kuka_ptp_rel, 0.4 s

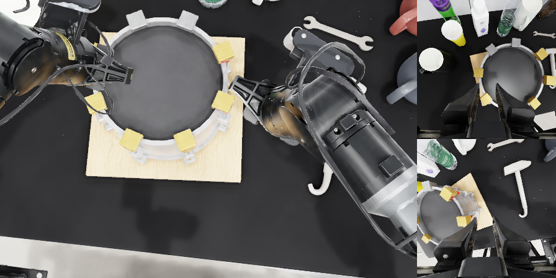R joints 38 91 -79 -6 67 66, 290 -95 174, 27 12 -95, -39 -89 -22, 30. L joints -30 88 -81 4 65 -17, 334 146 193, 34 -13 -93, -22 -97 6, 31. Camera 101 -26 800, 22 2 -97, 8 -100 0

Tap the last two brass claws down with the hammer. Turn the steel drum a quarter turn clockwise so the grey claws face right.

R: PTP_REL {A1 -11.65, A2 1.61, A3 6.18, A4 -5.26, A5 -8.37, A6 -17.55}
R: GRIP(30.8)
L: PTP_REL {A1 -7.98, A2 -5.40, A3 6.01, A4 4.15, A5 1.50, A6 -37.50}
L: GRIP(31.2)
